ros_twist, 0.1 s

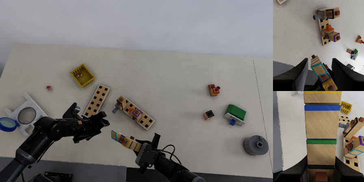R 175 -36 123, 43 71 -55, 90 -39 20, 31. L 225 104 220, 25 -48 -84, 52 -66 54, 44. Camera 71 -36 966, 39 2 -92, 6 -100 0

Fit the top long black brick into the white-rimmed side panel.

right_twist: {linear: {x: 0.000, y: 0.000, z: 0.000}, angular: {x: 0.00, y: 0.00, z: 0.00}}
right_gripper: {position: 0.000}
left_twist: {linear: {x: 0.024, y: 0.109, z: -0.036}, angular: {x: 0.60, y: -0.74, z: -0.59}}
left_gripper: {position: 0.044}
